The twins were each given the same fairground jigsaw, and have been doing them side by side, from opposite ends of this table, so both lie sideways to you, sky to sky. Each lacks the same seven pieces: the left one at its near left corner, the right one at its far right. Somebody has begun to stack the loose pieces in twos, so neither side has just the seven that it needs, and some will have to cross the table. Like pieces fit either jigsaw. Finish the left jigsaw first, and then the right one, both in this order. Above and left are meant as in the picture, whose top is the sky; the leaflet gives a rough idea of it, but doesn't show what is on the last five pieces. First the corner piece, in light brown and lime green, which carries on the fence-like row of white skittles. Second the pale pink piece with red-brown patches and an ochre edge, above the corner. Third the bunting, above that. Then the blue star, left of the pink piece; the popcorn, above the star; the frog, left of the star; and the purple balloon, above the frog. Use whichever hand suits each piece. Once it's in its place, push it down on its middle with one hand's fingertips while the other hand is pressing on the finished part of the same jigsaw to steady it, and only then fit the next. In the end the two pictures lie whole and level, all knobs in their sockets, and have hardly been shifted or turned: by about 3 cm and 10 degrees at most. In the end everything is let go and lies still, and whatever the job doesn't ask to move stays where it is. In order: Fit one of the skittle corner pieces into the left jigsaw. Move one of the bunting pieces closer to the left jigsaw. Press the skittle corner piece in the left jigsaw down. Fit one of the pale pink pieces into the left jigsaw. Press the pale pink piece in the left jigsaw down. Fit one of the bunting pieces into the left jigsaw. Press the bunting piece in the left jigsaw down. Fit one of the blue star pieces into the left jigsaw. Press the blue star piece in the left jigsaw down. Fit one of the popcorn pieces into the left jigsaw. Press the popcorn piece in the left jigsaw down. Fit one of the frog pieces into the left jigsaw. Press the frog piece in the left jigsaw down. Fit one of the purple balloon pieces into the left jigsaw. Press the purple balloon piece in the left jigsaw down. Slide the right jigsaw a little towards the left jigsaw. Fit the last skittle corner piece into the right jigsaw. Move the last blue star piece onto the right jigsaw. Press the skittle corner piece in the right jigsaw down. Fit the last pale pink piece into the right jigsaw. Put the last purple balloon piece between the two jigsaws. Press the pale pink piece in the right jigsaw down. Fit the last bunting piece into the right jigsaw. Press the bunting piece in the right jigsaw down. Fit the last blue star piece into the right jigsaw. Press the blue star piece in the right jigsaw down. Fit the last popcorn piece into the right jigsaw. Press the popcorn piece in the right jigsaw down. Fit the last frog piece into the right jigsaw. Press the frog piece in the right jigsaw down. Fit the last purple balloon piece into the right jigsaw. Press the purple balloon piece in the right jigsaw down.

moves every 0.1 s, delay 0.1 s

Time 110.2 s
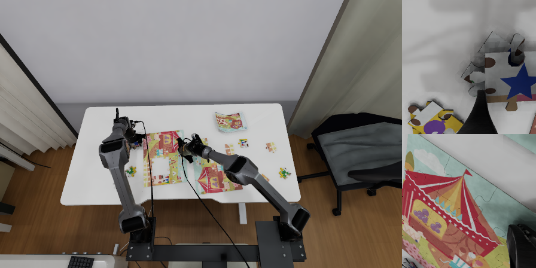C560 R464787385463587532548547426000 L404784393498600500600502508051

R500510498 L500496504501574501500
R501510498 L507490492501557501500
R501511497 L515485480501541501500
R501512497 L514487481501521500500
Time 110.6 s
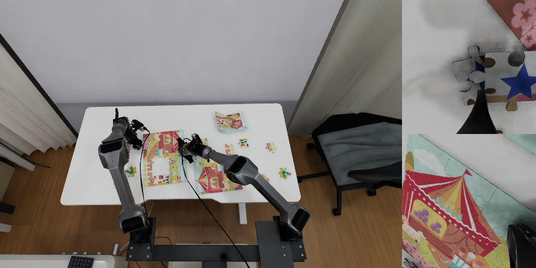C560 R464787385463587532548547426000 L404783390500600500579500439051

R501512497 L517490480502518500500
R501511497 L521493476502519500500
R501512497 L518496481502516500500
R501512497 L520498480502517500500
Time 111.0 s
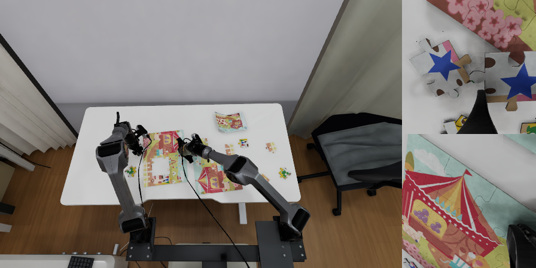C560 R464787385463587532548547426000 L409780381500600500565500424051

R501511497 L521499477502519500500
R501511497 L525501472502522500500
R501512497 L527504470501524500500
R501512497 L526505472502524500500
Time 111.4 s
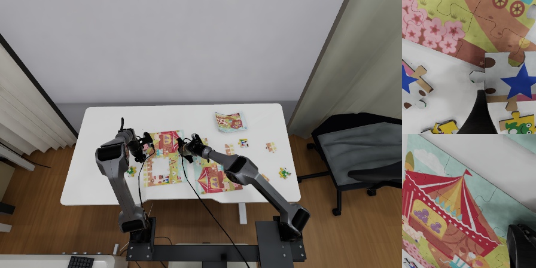C560 R464787385463587532548547426000 L416780370501600500545499411051

R501511497 L524506476502522500500
R501511497 L518504484502517500500
R501512497 L516504489502515500500
R502512497 L514503491502513500500
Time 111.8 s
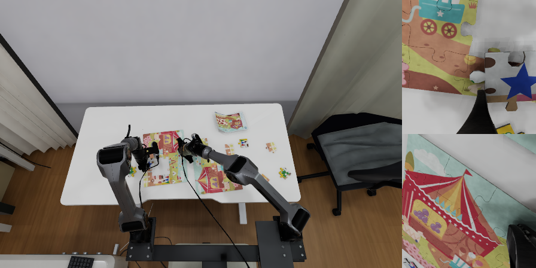C560 R464787385463587532548547426000 L422782362501600500526500404051

R501512497 L513503491501512501500
R501511497 L511503492501511501500
R501511497 L509502494501509500500
R501512497 L507503496501508500500
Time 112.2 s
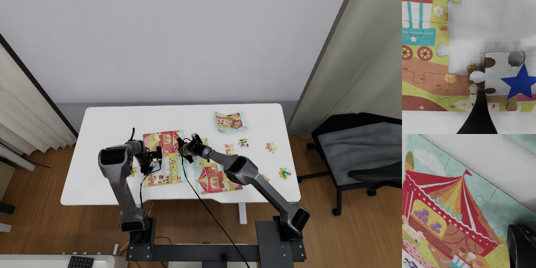C560 R464787385463587532548547426000 L425783359502600500518500402051

R501511497 L507503497501506500500
R501511497 L508504498501505501500
R501512497 L508505497501504501500
R501511497 L506504498501503500500
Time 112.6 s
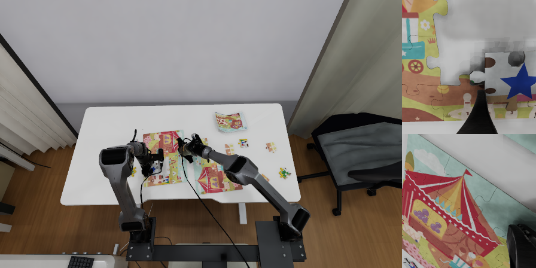C560 R464787385463587532548547426000 L427784358502600501512501401051

R501511497 L503503499
R501512497 L502502500
R501511497 L501502500
R501511497 L501502500
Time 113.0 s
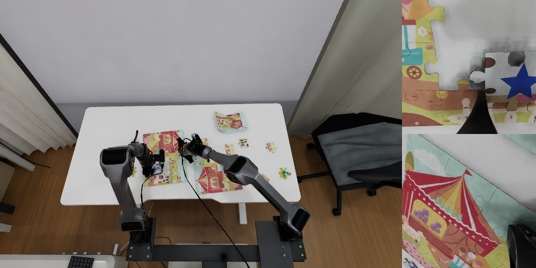C560 R464787385463587532548547426000 L428785358502600502511501401051

R501512497
R501512497 L501501499
R501511497 L501501499
R501512497 L501501499
R501512497
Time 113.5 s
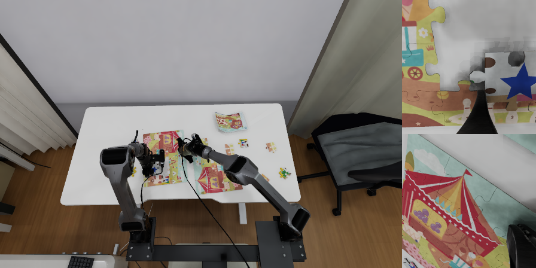C560 R464787385463587532548548426000 L428785358502600502510502401051

R501511497
R501511497
R501512497
R501512497
R501511497 L501503498
R501511497 L503505497
R501511497 L504507496
R501511497 L504507496
R501512497 L502505498
R501512497 L501502499
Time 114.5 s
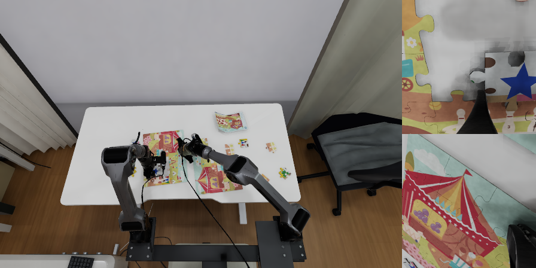C560 R464787385463587532548548426000 L429787356502600501509501400051

R502512497
R502511497
R501512497
R500510498
R501510498
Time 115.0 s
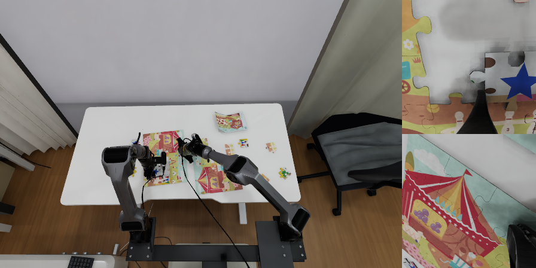C560 R464787385463587532548548426000 L429788356502600501509501400051

R501511497
R501512497
R501511497
R501511497
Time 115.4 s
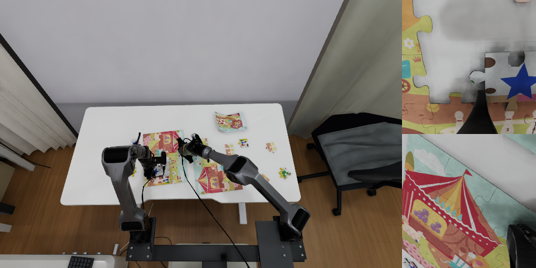C560 R464787385463587532548548426000 L429788356502600501510501401051

R501512497
R501512497
R501512497
R501511497
R501511497
R501512497
R501512497
R502512497
R501511497
R501511497 L500500500500500500514
R501511497 L500500500500500500507
R501512497
R501511497
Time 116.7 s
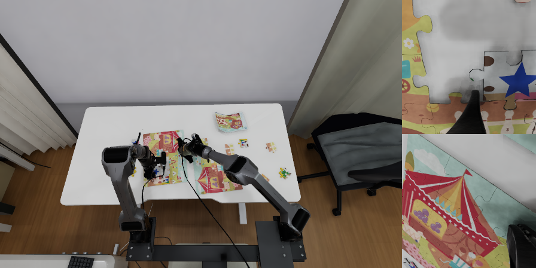C560 R464787385463587532548548426000 L429788356502600501510501401059

R501511497
R501512497
R502512497
R502512497 L500494500
R501511497 L500488500
R500510498 L508489502
R501511497 L516492503
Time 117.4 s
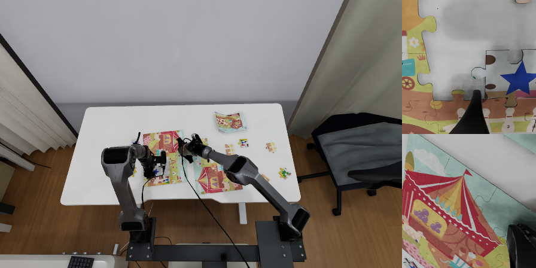C560 R464787385463587532548548426000 L430786357502600503510502401059

R501512497 L514496503499500500460
R501511497 L507497504500500501460
R501511497 L501499505500500501460
R501512497 L500502505500500501475
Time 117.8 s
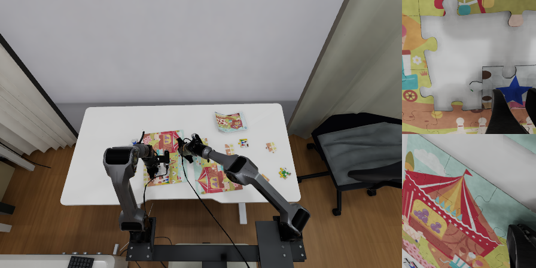C560 R464787385463587532548548426000 L434785357502600502510502401009

R501511497 L500506505500500500491
R501511497 L500510504
R502512497 L500510502
R501511497 L499508502
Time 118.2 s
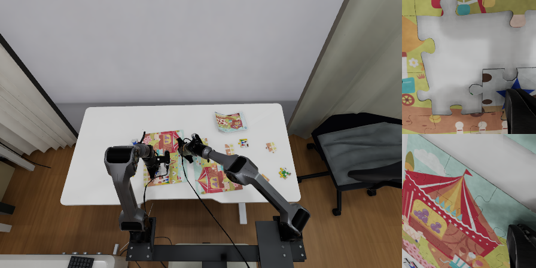C560 R464787385463587532548548426000 L434787356501600500510500401000

R501511497 L499506499500500500500
R501511497 L499506494498500500500
R505519494497501498500 L499509491497500500500
R508524492496501496500 L499511489496500500500
